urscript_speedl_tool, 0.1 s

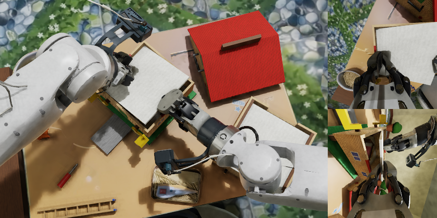R 4 827 234, -71 30 63, -23 -95 20, 5. L -82 850 311, 29 90 32, 73 1 -68, 0. Camera 949, 0 97 25, 100 0 0

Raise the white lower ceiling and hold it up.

speedl(in_tool([0.000, 0.004, 0.001, -0.02, -0.01, -0.02]), a=5) # right
rq_move(255) # right
speedl(in_tool([0.022, 0.000, -0.022, -0.01, 0.04, 0.01]), a=5) # left
rq_move(255) # left
